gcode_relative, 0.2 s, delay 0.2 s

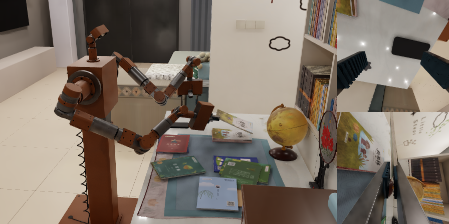R 644 171 155, 77 57 -29, 34 1 94, 5. L 472 409 152, 0 1 -100, -97 -25 -1, 88. Base. Head 0 52. Camera 586 -1723 877, -11 93 -34, 99 12 0

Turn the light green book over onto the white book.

T1 G91 G1 X0.1 Y5.2 Z-2.6 A0.4 B0.7 C0.2 S0.0
T2 G91 G1 X0.0 Y0.0 Z0.0 A0.0 B0.0 C0.0 S87.6
